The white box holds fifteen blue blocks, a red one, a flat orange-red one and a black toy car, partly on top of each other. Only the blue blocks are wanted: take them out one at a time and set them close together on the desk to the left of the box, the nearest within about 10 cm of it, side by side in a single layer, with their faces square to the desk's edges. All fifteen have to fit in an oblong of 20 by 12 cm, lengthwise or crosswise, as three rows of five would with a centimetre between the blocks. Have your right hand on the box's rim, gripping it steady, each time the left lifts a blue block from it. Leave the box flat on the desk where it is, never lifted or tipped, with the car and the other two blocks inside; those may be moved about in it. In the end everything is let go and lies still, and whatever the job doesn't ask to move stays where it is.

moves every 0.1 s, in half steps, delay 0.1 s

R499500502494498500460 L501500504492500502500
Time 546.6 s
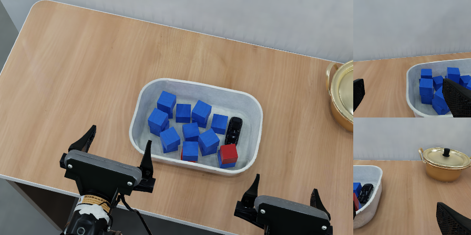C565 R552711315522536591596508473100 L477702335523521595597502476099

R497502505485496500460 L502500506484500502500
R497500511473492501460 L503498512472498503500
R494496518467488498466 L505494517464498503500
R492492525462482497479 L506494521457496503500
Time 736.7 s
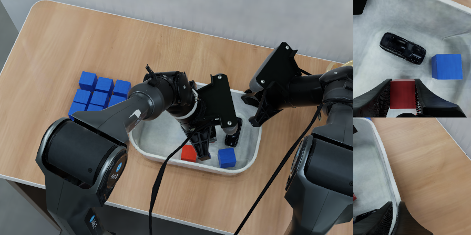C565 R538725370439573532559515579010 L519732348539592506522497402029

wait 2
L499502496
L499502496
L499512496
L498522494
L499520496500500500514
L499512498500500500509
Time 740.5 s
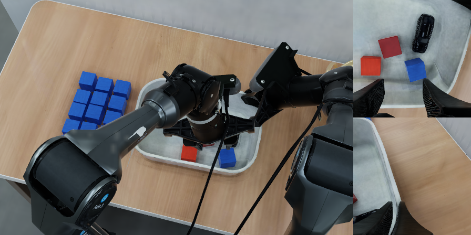C565 R538725370439573532559515579010 L522720339521598500598480506049

L516508498495484505500
L512510499497492503500
L508512500
L509514502
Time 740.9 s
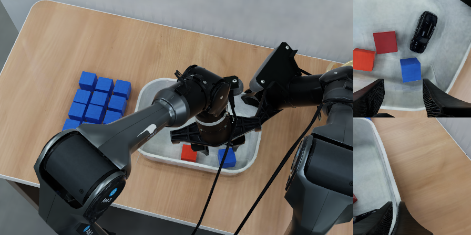C565 R538725370439573532559515579010 L524722338519598497597482516049

L509514504
L509516502
L508516500
L508516500
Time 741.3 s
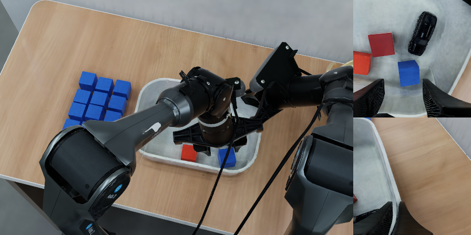C565 R538725370439573532559515579010 L525724338518598497597482515049

L506510498
L504506499
hold
hold
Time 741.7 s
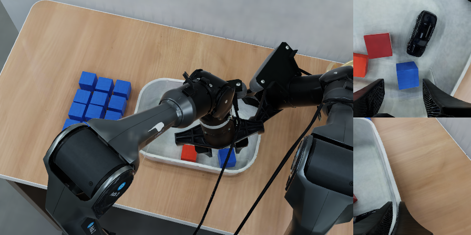C565 R538725370439573532559515579010 L526726338518598498597482515049

hold
hold
hold
hold
hold
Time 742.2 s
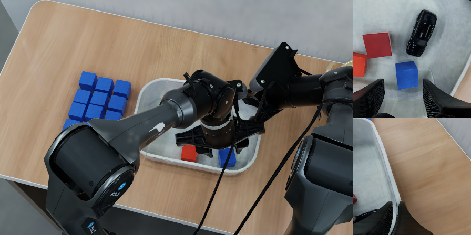C565 R538725370439573532559515579010 L526726338518598498597482516049

hold
L500506500
L502512499
L502514501
L504516501
L504516501
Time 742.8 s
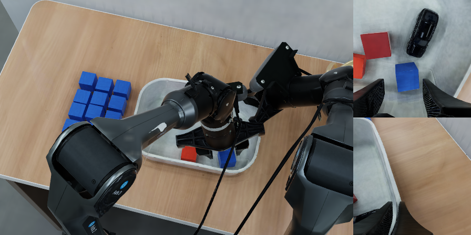C565 R538725370439573532559515579010 L526728338518598498597483516049

L506516500
L506516498
L504516499
L504514499
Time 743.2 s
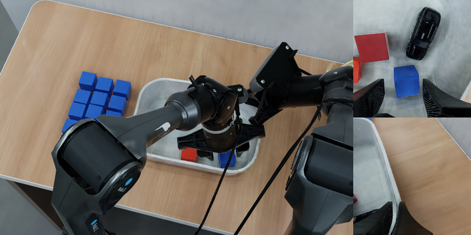C565 R538725370439573532559515579010 L527731338518598498597483516049

L504516499
L504516499
L504514499
L504508499
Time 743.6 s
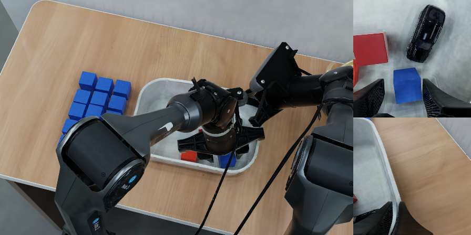C565 R538725370439573532559515579010 L527734338517598498597483516049

hold
hold
hold
hold
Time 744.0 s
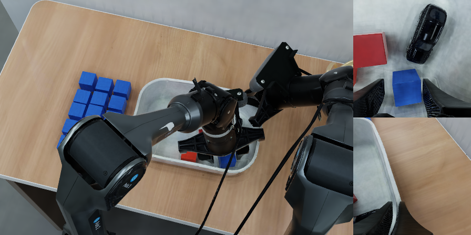C565 R538725370439573532559515579010 L527734338518598498597483517049

L500498500500502500460
L500498500500502500460
L500500500500502500465
L500500500500500500470
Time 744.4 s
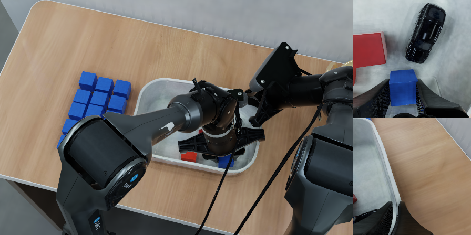C565 R538725370439573532559515579010 L528734338518598498597483516031

L500498500500500500470
L500498500500500500470
L498474501500498500490
L495448503
L480416509500496500490
L463390518
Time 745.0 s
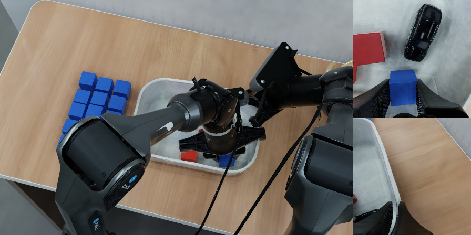C565 R538725370439573532559515579010 L528731338518598497597482515031

L443400527
L427420529
L423440528503502503490
L416458528505508503490
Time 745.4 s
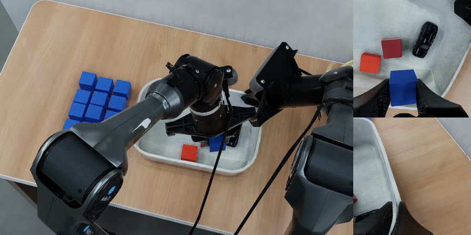C565 R538725370439573532559515579010 L520718342520598497597481518031

L412470527505510505490
L408478526507512504490
L429484514505510505490
L427490506506512507490
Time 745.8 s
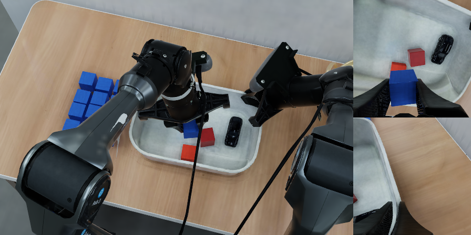C565 R538725370439573532559515579010 L508714347519598499597482514031

L418492503508514508490
L405494502511516510490
L426492501508512508490
L426494494509514510490
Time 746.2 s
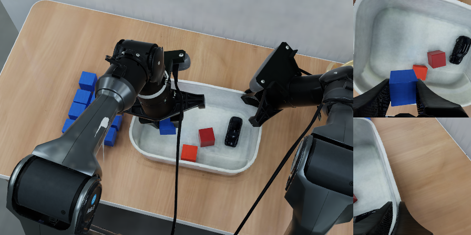C565 R538725370439573532559515579010 L496714348517599502598483507031

L419496490509514512490
L405498485510516514490
L427496490507512513490
L430504485502514514490
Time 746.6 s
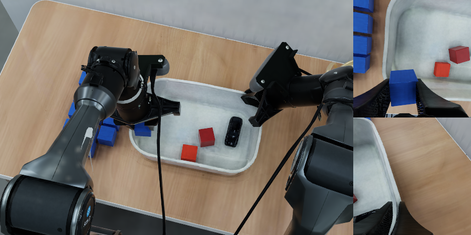C565 R538725370439573532559515579010 L484714346512599505599488499031

L427514480498514515490
L413522475496516517490
L433514480498512515490
L445526485497512513490
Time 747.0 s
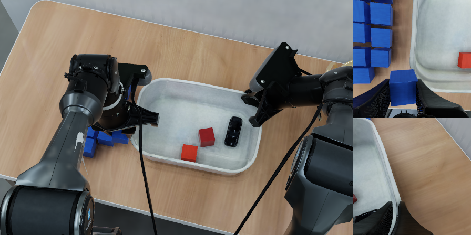C565 R538725370439573532559515579010 L474717343506600502599494491031

L454536489497512511490
L456544489497512511490
L463536493496508509490
L474534496496504507490
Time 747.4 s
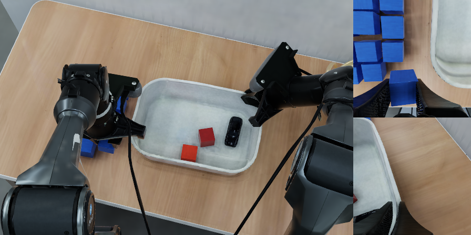C565 R538725370439573532559515579010 L468723341502600499599498485031

L484530500497502505490
L487530499
L489526499497502503490
L490522501
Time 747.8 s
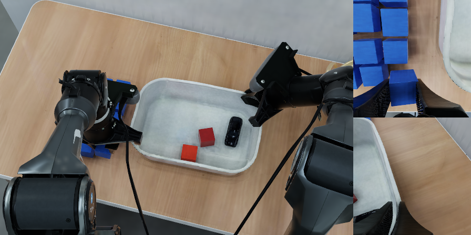C565 R538725370439573532559515579010 L466728340500600498599499484031

L490520501
L490518501
L489518499
L489514499
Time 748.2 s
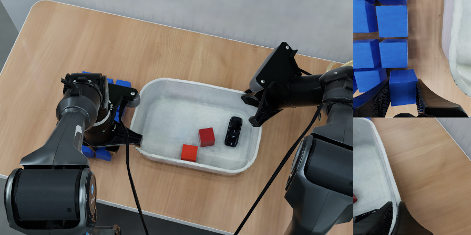C565 R538725370439573532559515579010 L466731340500600497599499483031

L489508499
L492504500
L492502500
L491502498
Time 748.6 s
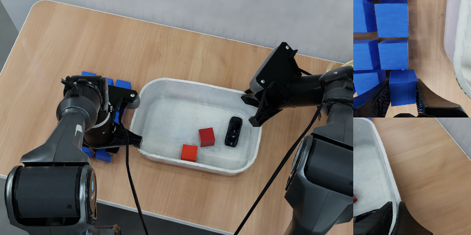C565 R538725370439573532559515579010 L466733340500600497599499483031

L491500498
L491500498
L491500498
L491500498
L491500498
L494500500
L496500499
hold
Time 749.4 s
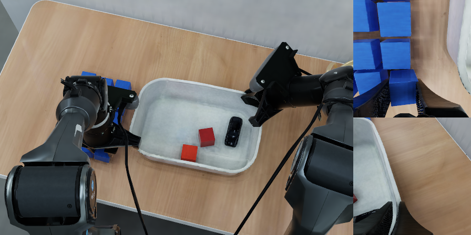C565 R538725370439573532559515579010 L465733340499600497599500483031

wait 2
L495506503
L491512506
L493514506
L497516505
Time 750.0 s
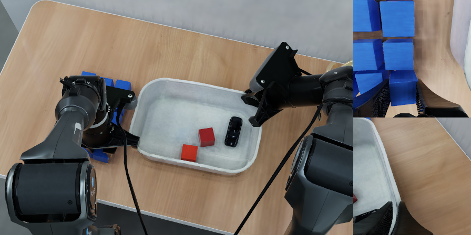C565 R538725370439573532559515579010 L464734340499600496599500483031

R500500500500500500519 L499510502498500501514
R500500500500500500519 L501506502498500501505
R498500499500498500512
R495500495
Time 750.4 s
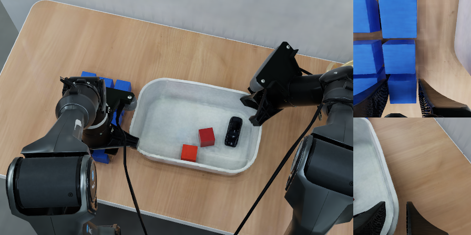C565 R538726371441573533560513579027 L464735340499600495599500483037

R495500495
R497498497
R497500497
R498478494 L499476502
R502456493 L499452502
R504426491 L495414512513500501500
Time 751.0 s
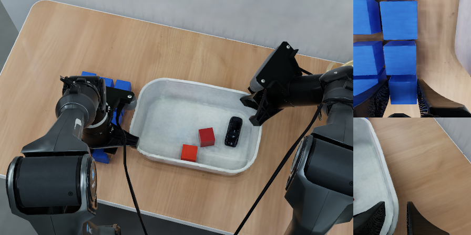C565 R538725371440573533560514579028 L464735341499600496599500483036

R505406488 L490384517521500503500
R505428488 L485386529528500503540
R503458489 L482404534526502504540
R501484489 L481426532523502502540
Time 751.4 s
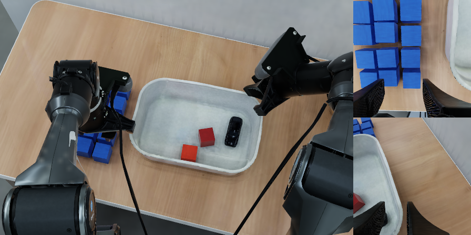C565 R539714371440573533560514579028 L462719346498600507599503484059

R502492491 L482440527519502501521
R502492493 L489460515513502501509
R502490493 L491466513509500502500
R502490493 L491470513508500500500
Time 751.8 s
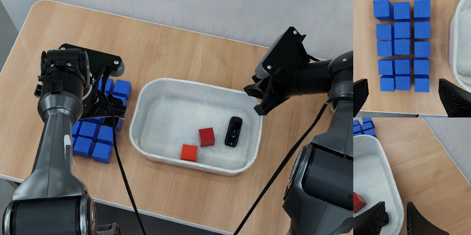C565 R539714371440573533560514579028 L459711350497599516598506484090

R502492493 L491468515508500500500
R502492493 L493472514508500500500
R502492493 L495476512506500500500
R502492493 L494478510
